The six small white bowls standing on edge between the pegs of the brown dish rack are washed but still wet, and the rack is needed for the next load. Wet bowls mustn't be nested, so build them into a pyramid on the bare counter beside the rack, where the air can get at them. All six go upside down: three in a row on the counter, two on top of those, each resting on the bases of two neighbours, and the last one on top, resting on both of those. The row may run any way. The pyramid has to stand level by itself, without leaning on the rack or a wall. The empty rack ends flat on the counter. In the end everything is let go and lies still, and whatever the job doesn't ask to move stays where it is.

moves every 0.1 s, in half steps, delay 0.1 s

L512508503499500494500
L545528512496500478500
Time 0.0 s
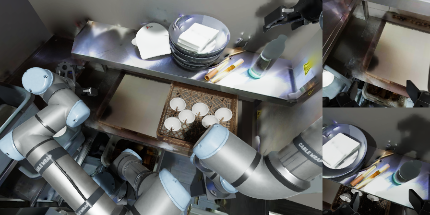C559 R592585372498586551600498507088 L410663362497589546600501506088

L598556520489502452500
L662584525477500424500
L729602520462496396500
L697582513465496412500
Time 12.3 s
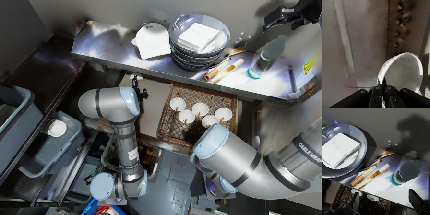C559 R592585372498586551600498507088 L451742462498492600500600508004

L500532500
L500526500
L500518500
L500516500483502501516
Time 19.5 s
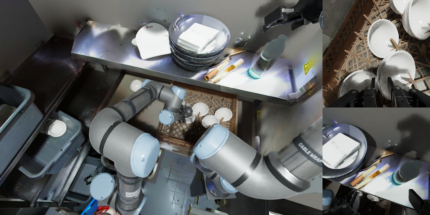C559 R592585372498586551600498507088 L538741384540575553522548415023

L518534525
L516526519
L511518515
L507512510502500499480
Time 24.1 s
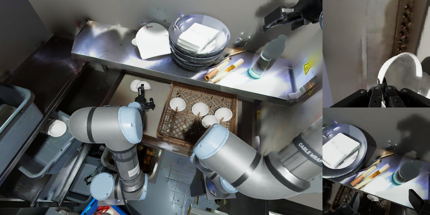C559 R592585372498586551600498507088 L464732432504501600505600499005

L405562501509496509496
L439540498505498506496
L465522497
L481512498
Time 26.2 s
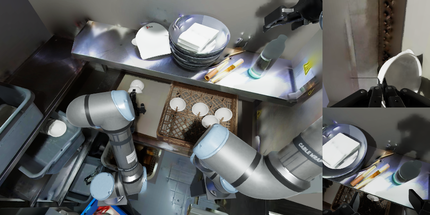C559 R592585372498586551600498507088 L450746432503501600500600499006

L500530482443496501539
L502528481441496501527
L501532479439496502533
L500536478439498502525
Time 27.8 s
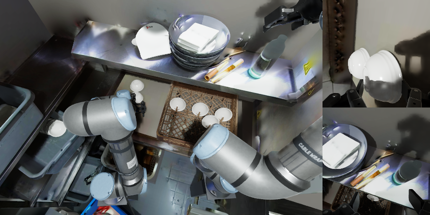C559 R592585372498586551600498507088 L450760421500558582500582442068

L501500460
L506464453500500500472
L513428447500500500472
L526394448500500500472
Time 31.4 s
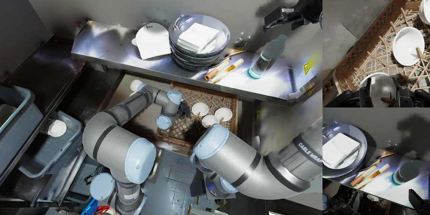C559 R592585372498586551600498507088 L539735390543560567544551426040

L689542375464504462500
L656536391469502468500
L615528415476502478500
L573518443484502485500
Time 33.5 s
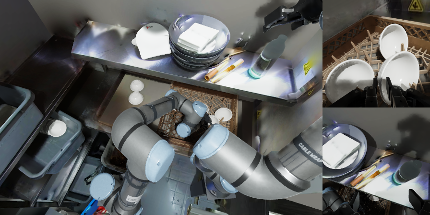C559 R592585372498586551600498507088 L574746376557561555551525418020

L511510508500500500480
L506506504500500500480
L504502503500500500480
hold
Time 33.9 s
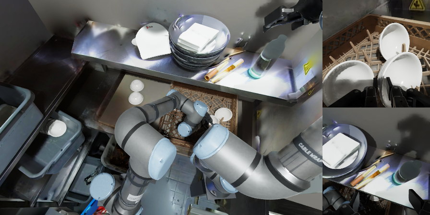C559 R592585372498586551600498507088 L575748377558561555551525418017

L500480500508500498486
L500462500514500498494
L499426498528500493494
L498394496540500490494
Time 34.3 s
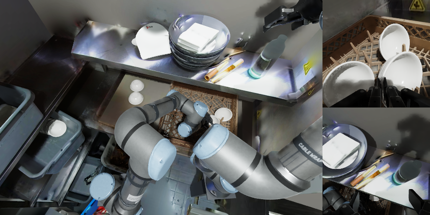C559 R592585372498586551600498507088 L576747377558559556552527419006

L486372498545500492494
L475358499548498495494
L446354508545494505494
L422356517541490516494
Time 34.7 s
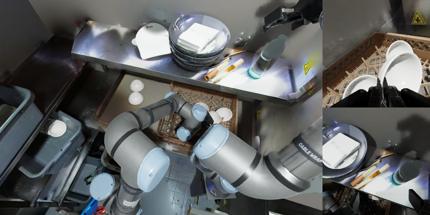C559 R592585372498586551600498507088 L574733377559547566553539424006

L401358525536488525494
L388360531532484531494
L381362534531484534494
L408394526524486526494
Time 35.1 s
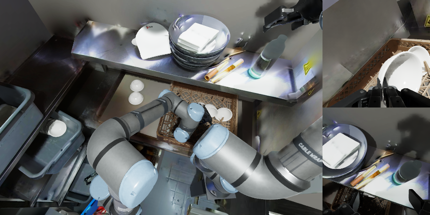C559 R592585372498586551600498507088 L564716380552540575552555434006

L409392528524486526494
L407390528524486526494
L397378531527486529494
L416402524522488523494
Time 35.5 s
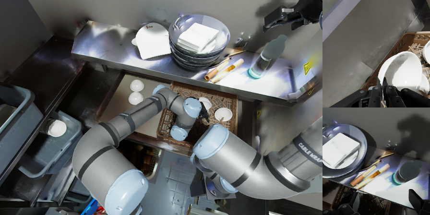C559 R592585372498586551600498507088 L552702383543538582548567444006

L440430517514492516494
L465458510509496509494
L482478504504498505494
L490488502
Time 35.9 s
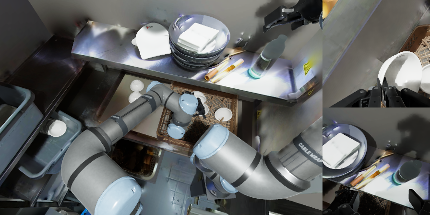C559 R592585372498586551600498507088 L544693386537535586545575451006

L495494503
L496496502
L498496501
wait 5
L494502505
L477514522504498503494
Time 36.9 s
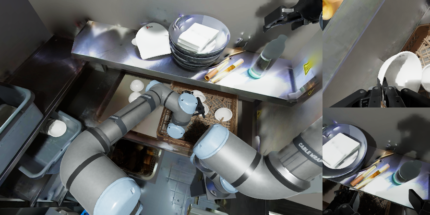C559 R592585372498586551600498507088 L544692386536535587544575451006

L449532546508496503494
L415552573512494507494
L377572596519492511494
L339586609525490515494
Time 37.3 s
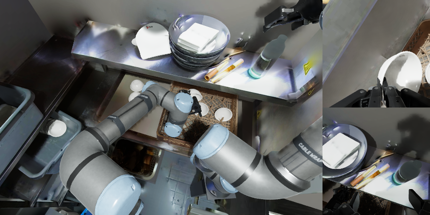C559 R592585372498586551600498507088 L538695391535533588544577454006

L303598613529488519494
L271602606534486526494
L315580577527490520494
L300578559530488526494
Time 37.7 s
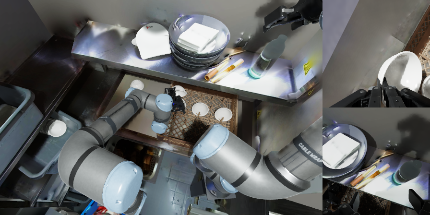C559 R592585372498586551600498507088 L517706405528524593540585466006

L286576539532486529494
L265578523534482535494
L255576501535480541494
L260568479535478545494
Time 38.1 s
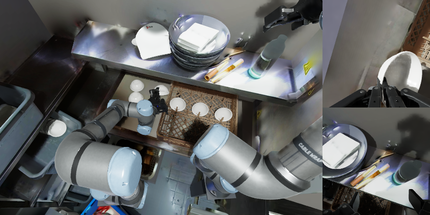C559 R592585372498586551600498507088 L491715411520515597531593479006

L279558459533478546494
L307548443530478545494
L340538438526480541494
L377528441519484535494
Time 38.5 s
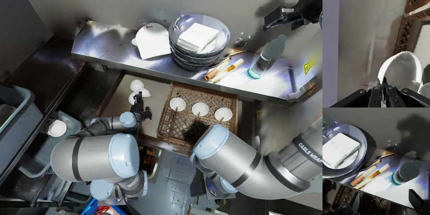C559 R592585372498586551600498507088 L463722408509503599514599495006

L413518453515488526494
L447512468509492518494
L471506481505496511494
L486504489503498505494
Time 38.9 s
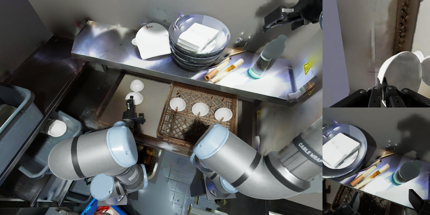C559 R592585372498586551600498507088 L451725402504497600502600503006

L495504494
L498502496
hold
hold
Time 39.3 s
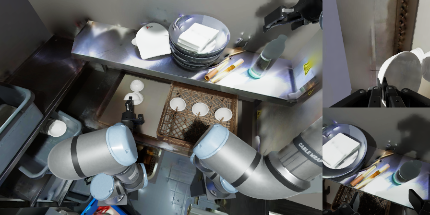C559 R592585372498586551600498507088 L450725401503496600500600504006

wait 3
L502514499
L500526500
L500538500
L500536500
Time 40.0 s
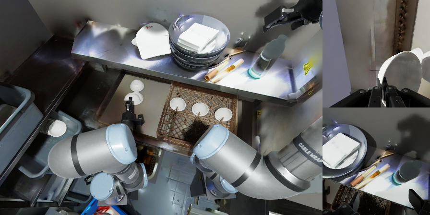C559 R592585372498586551600498507088 L450726401503496600500600504006

L500540500
L500542500
L499544498
L499538498
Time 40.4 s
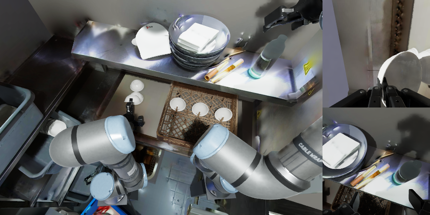C559 R592585372498586551600498507088 L450731401503496600500600504006

L499540498
L500542500
L500546500
L500540500
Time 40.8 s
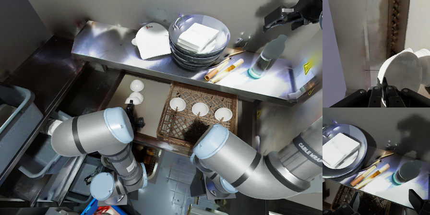C559 R592585372498586551600498507088 L450736401503496600500600504006

L500540500
L500542500
L500540500500502500494
L500540500
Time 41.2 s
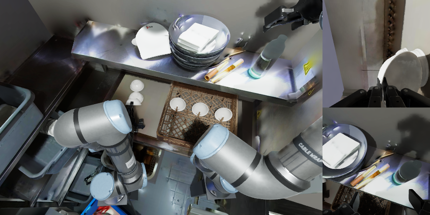C559 R592585372498586551600498507088 L450740401503496600500600504006

L500536500
L500528500
L500522500
L501518497485500501514
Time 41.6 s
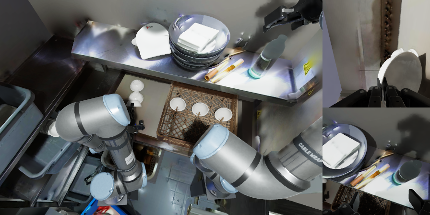C559 R592585372498586551600498507088 L450744401504496600500600504006

L500516496470498501513
L500520491456498501527
L502524486445496502527
L502532481441496501538
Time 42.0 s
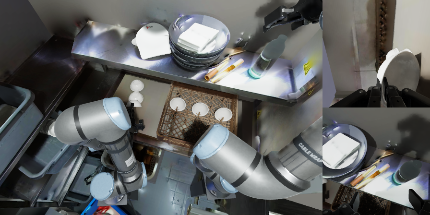C559 R592585372498586551600498507088 L450747401504506600500600494014

L503530483439496502526
L502534481439496502534
L501536479438496500525
L500540478438496500530
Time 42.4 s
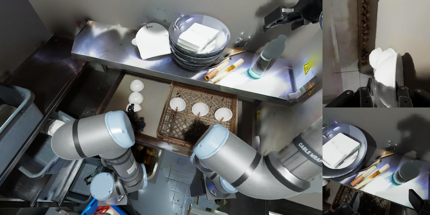C559 R592585372498586551600498507088 L450751399502531595500595469042

L502542477438496500522
L501540475453498500517
L502538471468498502510
L501530475481498502506
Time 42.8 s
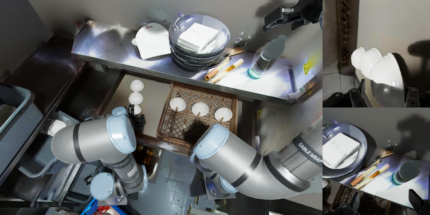C559 R592585372498586551600498507088 L450756396500552585500585448066

L501526475491500500500
L501520473
L501518469
L500514467
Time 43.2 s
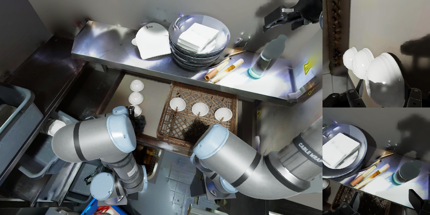C559 R592585372498586551600498507088 L450759393500557582500582443069

L499508465
L500504462
L500502462
L500500462
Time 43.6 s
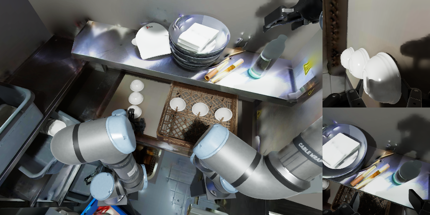C559 R592585372498586551600498507088 L450760389500557582500582443069

L505466455500500500472
L511430448498500501472
L524396449498500501472
L537374452
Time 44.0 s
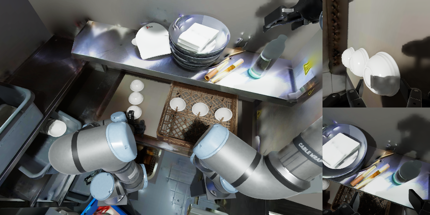C559 R592585372498586551600498507088 L451757384500557582500582443065

L547362455500500500479
L554354459500500500494
L556350460
L557348462
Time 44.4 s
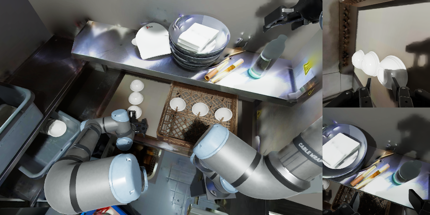C559 R592585372498586551600498507088 L456741378500558582500582442041

L544384471
L530420479
L516454488
L508476494
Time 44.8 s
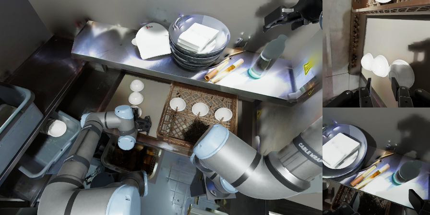C559 R592585372498586551600498507088 L462726375500558582500582442040

L503490496
hold
L498504501
L497506504
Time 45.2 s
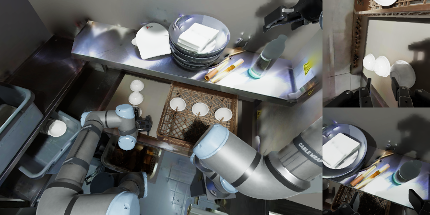C559 R592585372498586551600498507088 L463723374500558582500582442040

L497508504
L497508504
L497508504
L497508504
L496508502
L496506502
L498506501
L498504501
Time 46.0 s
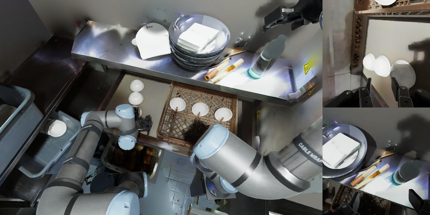C559 R592585372498586551600498507088 L462724374500557582500582443040

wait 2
L507502506500500496500
L530504526498502486500
L562508552494504469500
L604512584492506451500
L642522608485508432500
